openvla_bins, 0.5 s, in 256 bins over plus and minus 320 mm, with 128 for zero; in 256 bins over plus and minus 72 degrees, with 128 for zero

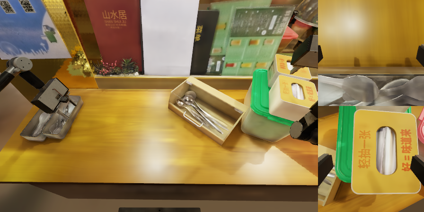R 492 -109 502, 31 19 93, 90 25 -35, 70. L -469 24 803, 35 63 69, -9 76 -64, 81. Base. Head 0 50. Camera 734, 0 -64 -77

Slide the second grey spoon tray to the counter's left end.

done
